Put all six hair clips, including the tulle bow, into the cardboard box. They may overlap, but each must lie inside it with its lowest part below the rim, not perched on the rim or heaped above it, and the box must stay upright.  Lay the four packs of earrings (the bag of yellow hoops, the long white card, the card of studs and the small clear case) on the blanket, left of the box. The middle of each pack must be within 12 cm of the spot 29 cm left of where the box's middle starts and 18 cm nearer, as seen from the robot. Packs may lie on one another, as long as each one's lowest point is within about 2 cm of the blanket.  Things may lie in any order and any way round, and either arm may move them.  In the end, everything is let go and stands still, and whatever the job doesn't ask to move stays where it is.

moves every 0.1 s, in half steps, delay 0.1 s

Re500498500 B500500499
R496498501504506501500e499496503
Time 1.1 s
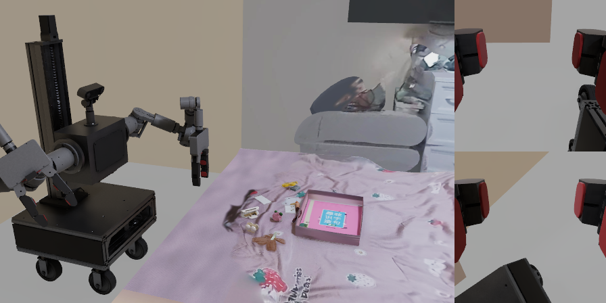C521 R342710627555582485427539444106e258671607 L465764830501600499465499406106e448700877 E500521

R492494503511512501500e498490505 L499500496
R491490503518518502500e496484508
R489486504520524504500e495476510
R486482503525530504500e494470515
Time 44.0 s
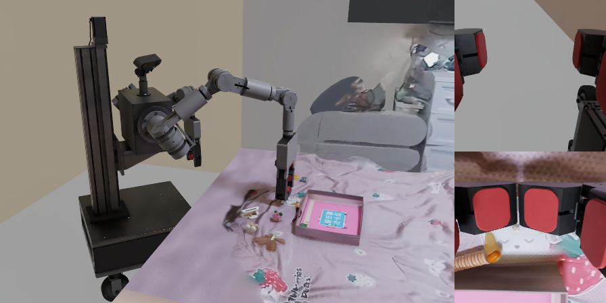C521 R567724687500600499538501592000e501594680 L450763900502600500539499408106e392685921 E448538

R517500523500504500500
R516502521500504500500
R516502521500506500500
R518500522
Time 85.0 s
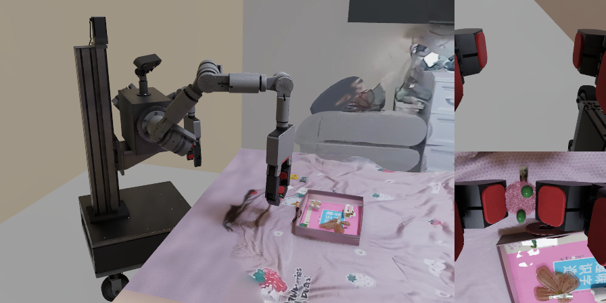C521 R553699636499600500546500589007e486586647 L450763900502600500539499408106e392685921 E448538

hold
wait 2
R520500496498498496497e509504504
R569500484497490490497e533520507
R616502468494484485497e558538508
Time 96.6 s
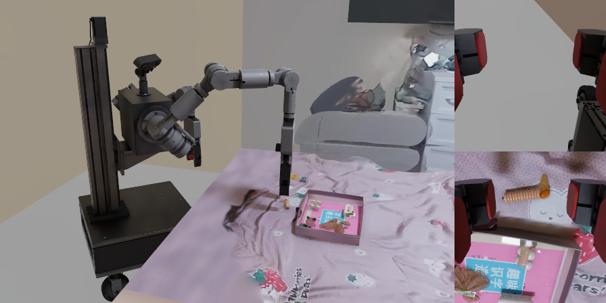C521 R564702670500600500516500599091e496589667 L450763901503600499539499408106e391685921 E448538

R507526492500484500510
R503516494500490500500
R503516496500496500509
R503522496500496500500
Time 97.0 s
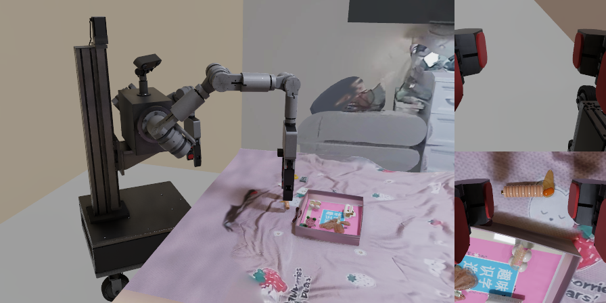C521 R566706668500600500507500600094e497590666 L450763901503600499539499408106e391685921 E448538

R503524496
R502526499
R502526499
R500524500500500500506
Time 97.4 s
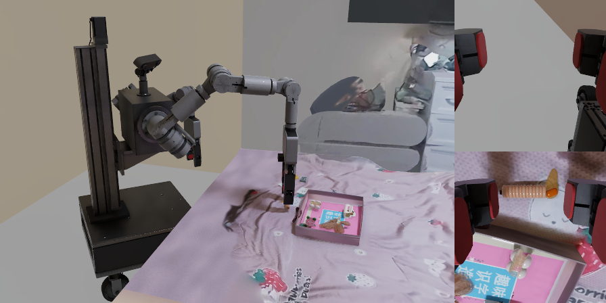C521 R566712668500600500505500600098e498591665 L450763901503600499539499408106e391685921 E448538

R500524500
R500526500
R500524500500500500508
R500512500500500500487
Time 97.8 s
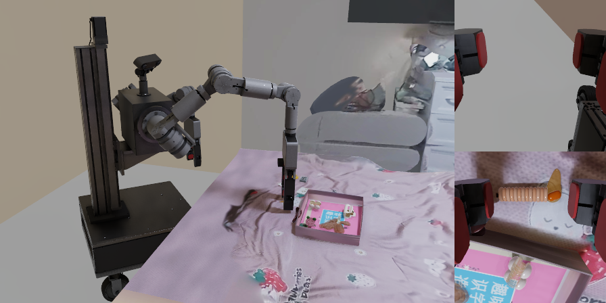C521 R566718668500600500505500600093e499591665 L450763901503600499539499408106e391685921 E448538

R500502500500500500491
R500500500500500500507
hold
R500500500500500500494
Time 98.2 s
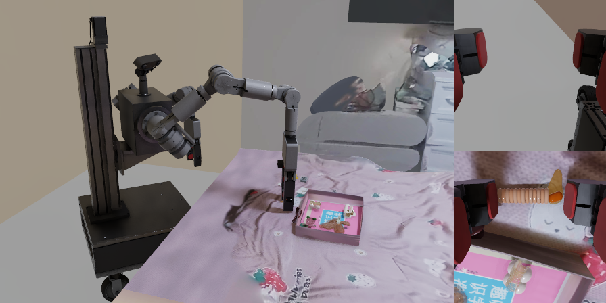C521 R566718668500600500505500600078e499592665 L450763901503600499539499408106e391685921 E448538

hold
R500498500500500500508
hold
R500500500500500500505
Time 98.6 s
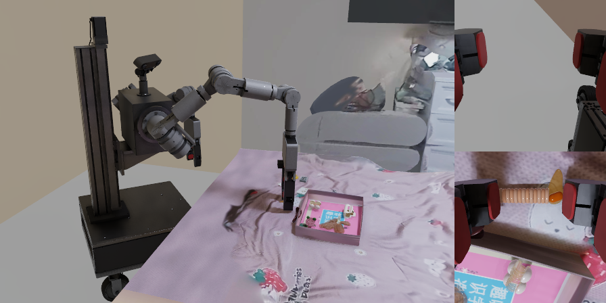C521 R566718668500600500505500600076e499592665 L450763901503600499539499408106e391685921 E448538

hold
hold
R500498500500500500505
R500498500500500500505
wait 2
R500498500500500500505
R500484500500500500505
R500470500
R500448500
R500428500
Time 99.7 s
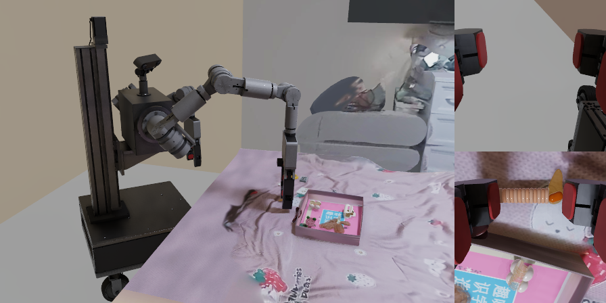C521 R566713667499600499506501600076e499591665 L450763901503600499539499408106e391685921 E448538

R500422500
R498422501
R498454501
R498488501
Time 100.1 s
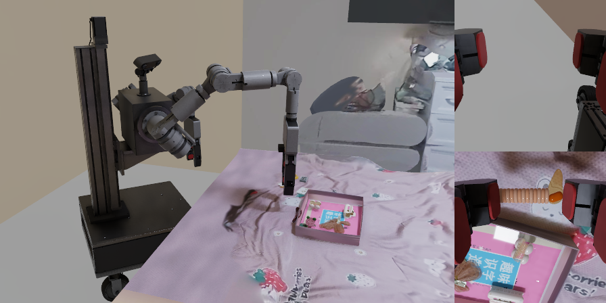C521 R566699667500600500506500600076e498590666 L450763901503600499539499408106e391685921 E448538

hold
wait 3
R558504490501510488500e510508497
R682512459501532463500e537534492
R768504424501546443500e553554490
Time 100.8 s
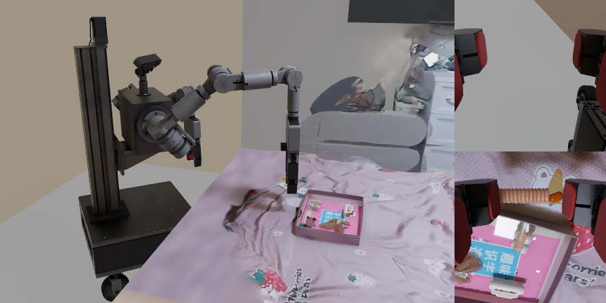C521 R576700666507600500511499599076e500592666 L450763900503600499539499408106e391685921 E448538

R718494421500538453500e543546491
R595492461500516479500e520522496
R520498492
hold
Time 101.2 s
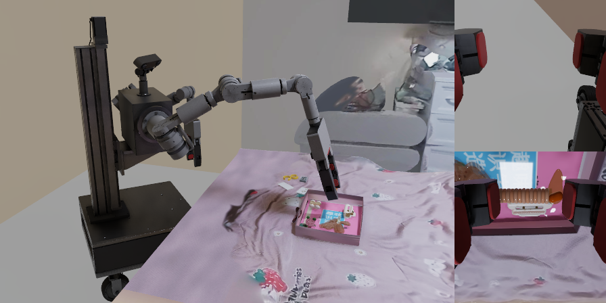C521 R610699655532595497531493595076e507600664 L450763900503600499539499408106e391685921 E448538

hold
hold
R499512498
R499524498501500502500
R498526501
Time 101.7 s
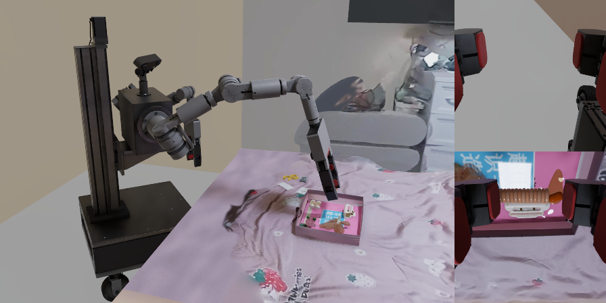C521 R611700655532595497530493595076e507600664 L450763900503600499539499408106e391685921 E448538

R500518500
R500518500499502503500
R500524500
R499530498
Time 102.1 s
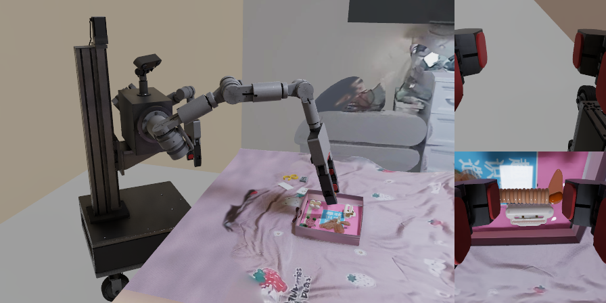C521 R611705655531595496531494595076e508602664 L450763900503600499539499408106e391685921 E448538

R500520500501500502500
R501518502e512514501
R500524500499500503500
R499528498
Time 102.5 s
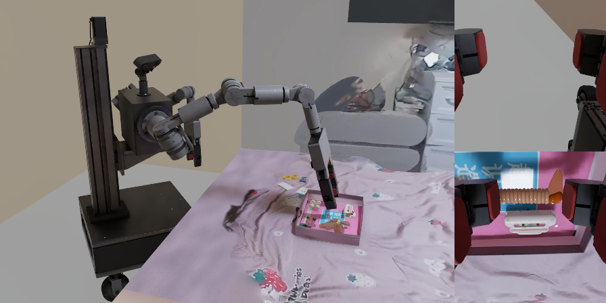C521 R610710655529596496531494595076e510603665 L450763900503600499539499408106e391685921 E448538

R499522498
R500506500e506510499
Re506508499
R501500502501500502509
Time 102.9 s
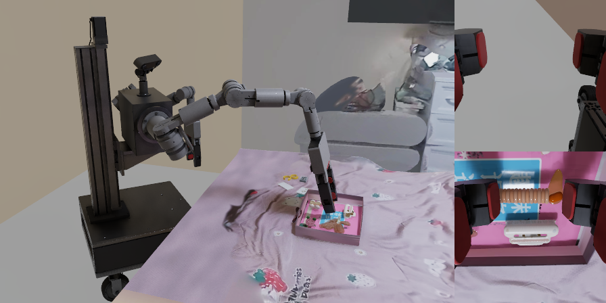C521 R610714655528596496531495595076e511605665 L449763901502600500539499408106e392686922 E448538

R500500500501500502509
R500496500500500500513e501492497
R500496500500500500516e499490498
R500488500
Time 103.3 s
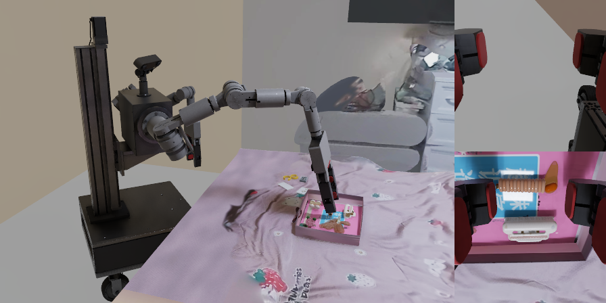C521 R610713655527596497531494595092e511606665 L449763901502600499539499408106e392686922 E448538

R502486499500500500505
R500462500501500497500
R500440500499500494505
R500428500498500492512
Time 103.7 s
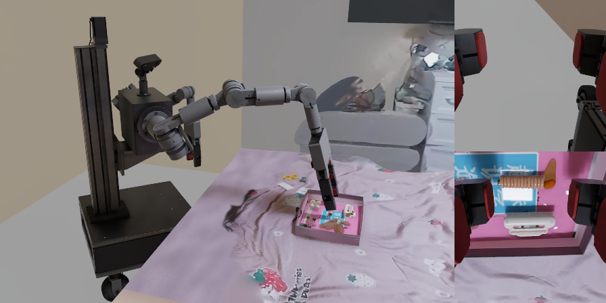C521 R610708655529596497531494595096e510604664 L449763901502600499539499408106e391685921 E448538

R500426500500500491514
R500456500
R502486499
hold
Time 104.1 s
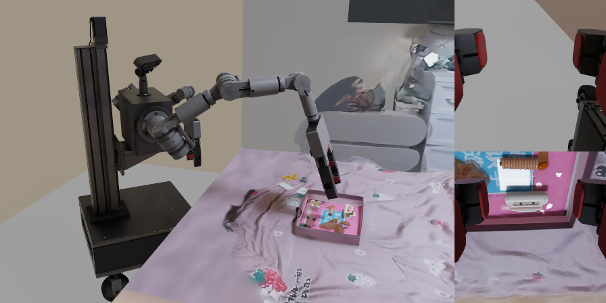C521 R611696655534594497531492595106e505598664 L449763901502600499539499408106e391685921 E448538

hold
hold
hold
R442504481500500513500e490490489
R315510446503500539500e462466461
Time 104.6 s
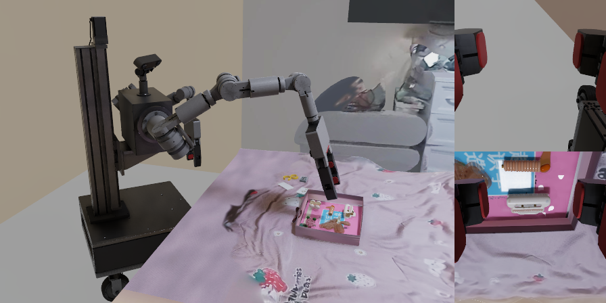C521 R608697654532595497531493595106e504597663 L449763901502600499539499408106e391685921 E448538

R217508430506500558500e438450438
R257498449507500548500e442460445
R389494481504500521500e471480475
R480496497
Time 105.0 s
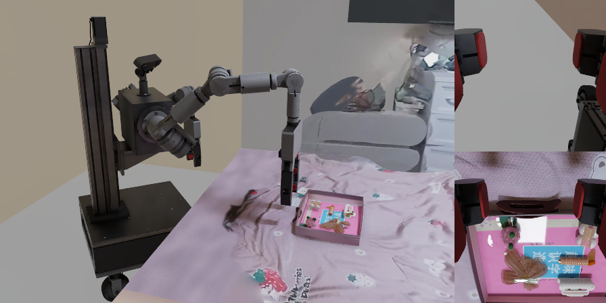C521 R563698643500600499532500595106e496591654 L450763900502600499539499408106e391685921 E448538

hold
hold
hold
hold
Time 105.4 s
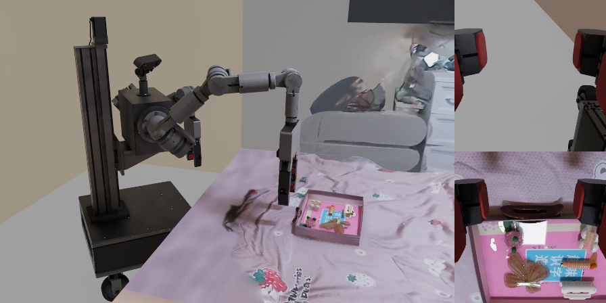C521 R562698643500600500532500595106e495590653 L450763900502600499539499408106e392685921 E448538

R500502500500500500460
R500504500500500500460
R502502499500500500460
R502500499500500500460
R500500500500500500496
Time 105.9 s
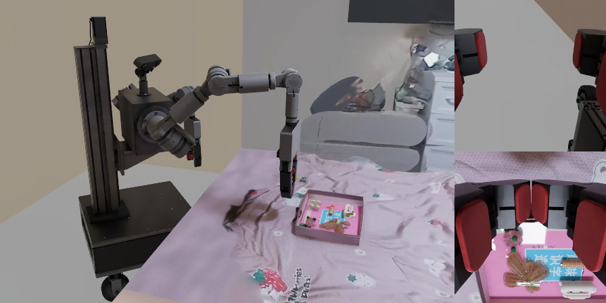C521 R563698643500600500532500595019e495591653 L450763900502600499539499408106e392685921 E448538

R500500500500500500473
hold
hold
hold
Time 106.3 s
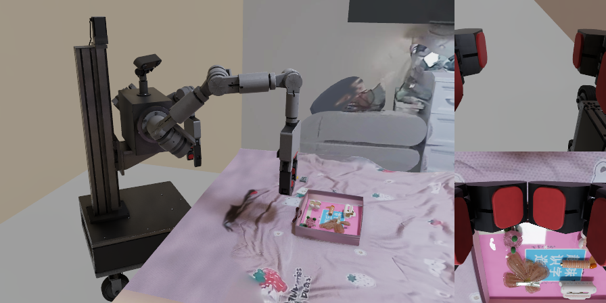C521 R563698643500600500532500595001e496591653 L450763900502600499539499408106e392685921 E448538

hold
R518534495e517516498
R545604487e546546494
R545620483e550554492
R520564487e526530493
R501516497
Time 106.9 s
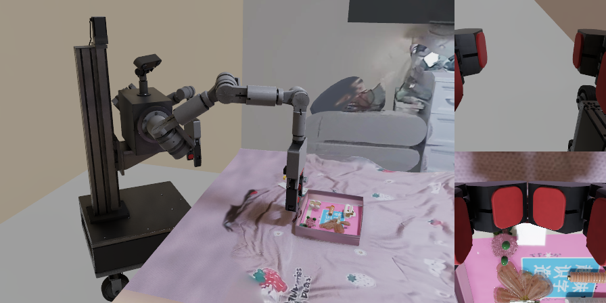C521 R569716641499600500532500595001e502598653 L450763901502600499539499408106e392685921 E448538

hold
hold
hold
R500502500
R500506500
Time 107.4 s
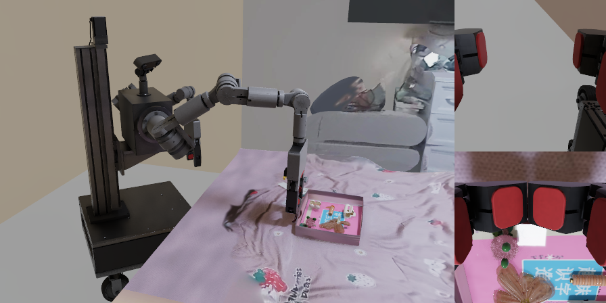C521 R570717641499600500532500595001e503599652 L449763901502600500539499408106e391685921 E448538

R500504500
R500504500
R501504502
R500504500
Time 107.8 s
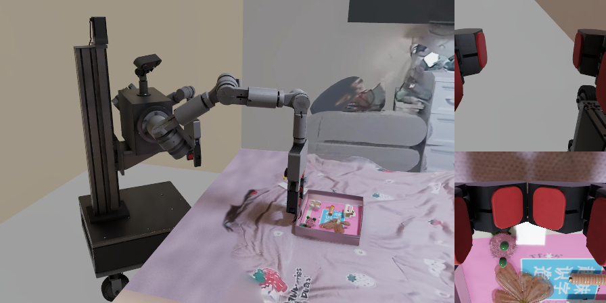C521 R571717641500600500532500595001e503599652 L449763901502600500539499408106e391685921 E448538

R500504500
R500504500
R500504500
R500504500
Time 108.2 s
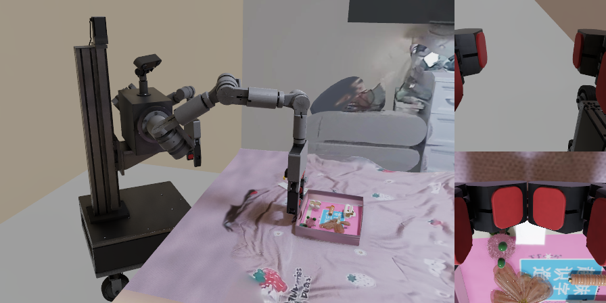C521 R571718641500600500532500595001e503599652 L449763901502600500539499408106e391685921 E448538

hold
R500504500
R500506500
R500504500
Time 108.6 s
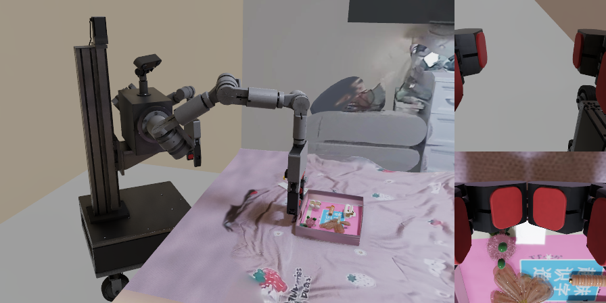C521 R571719641501600500532500595001e503599652 L449763901502600500539499408106e391685921 E448538

R500504500
R500504500
R500504500
R500504500
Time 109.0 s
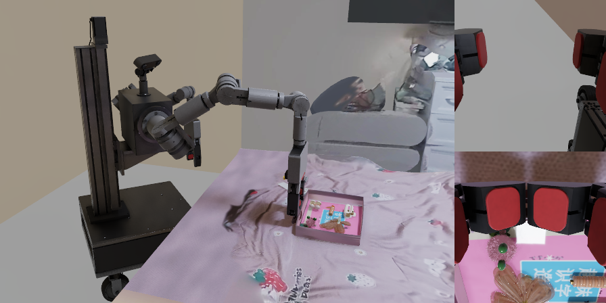C521 R571719641501600499532500595001e503599652 L449763901502600500539499408106e391685921 E448538

hold
hold
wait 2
R487500505
R475500509502500504500
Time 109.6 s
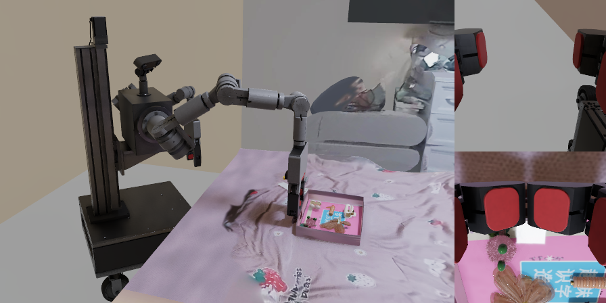C521 R571720641501600499532500595000e503599652 L449763901502600500539499408106e391685921 E448538

R473498510
R471498509501500506500
R482498505
R480500506
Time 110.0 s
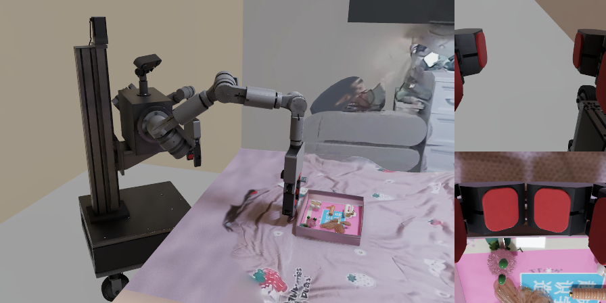C521 R566720642498600500532500595000e501597652 L449763901502600500539499408106e391685921 E448538

R475500509502500504500
R472498510
R472500510502500504500
R472500510502500504500
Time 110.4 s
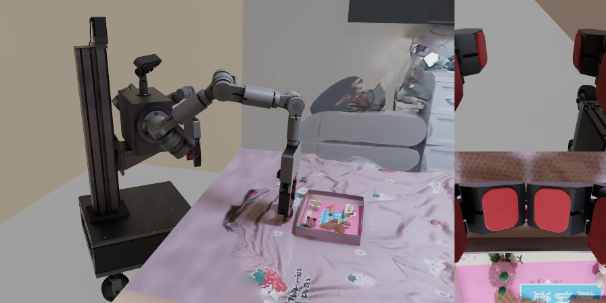C521 R561720644496600501532500595000e499595652 L449763901502600500539499408106e391685921 E448538

R473500509501500506500
R472498510
R472500510502500504500
R473498509502500504500
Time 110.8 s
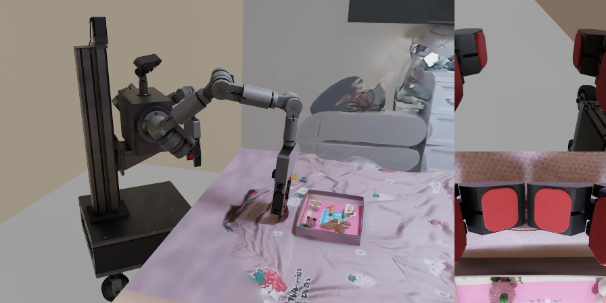C521 R554721647492600503531500595000e498593651 L449763901502600500539499408106e391685921 E448538

R473500509502500504500
R473502509502500504500
R473502509500500504500
R485498506
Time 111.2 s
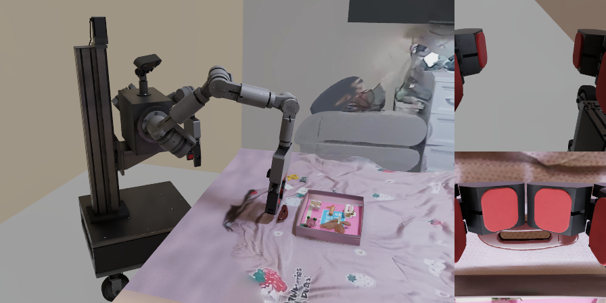C521 R549721648489599503531500595000e496592651 L449763901502600500539499408106e391685921 E448538

R496496502
R500468500500488496500
R500440500500474491500
R500424500499468489500
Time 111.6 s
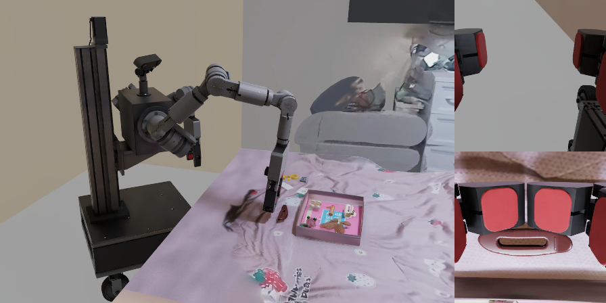C521 R548715649491600503523499597000e491589651 L449763901502600500539499408106e391685921 E448538

R500422500499468489500
R500422500499470489540
R500422500498470488540
R500454500499436494540
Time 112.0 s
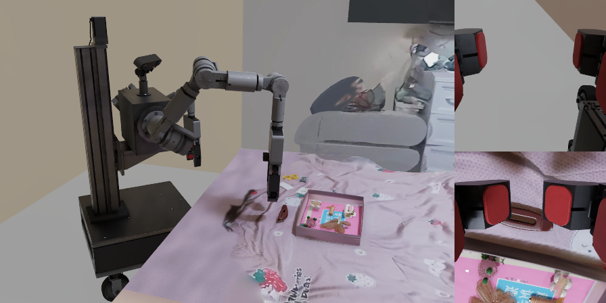C521 R548701649498600501503500600027e483583650 L449763901502600500539499408106e391685921 E448538

R500486500499404498540
R499500498500396500540
R500500500500396500534
R500500500500394500528
